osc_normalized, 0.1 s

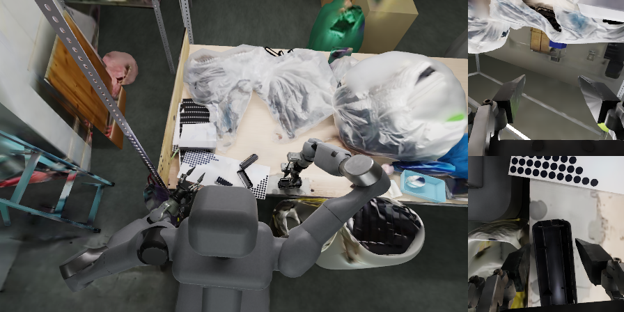R 423 -284 74, -16 22 -96, 98 18 -12, 55. L 397 174 168, 87 -50 0, 49 86 -12, 62. Camera -109 -20 1342, 46 2 -89, 9 -100 2

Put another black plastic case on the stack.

[0.008, 0.001, 0.054, 0.000, -0.002, -0.005, -0.26, 0.000, 0.000, 0.000, 0.000, 0.000, 0.000, -0.42]
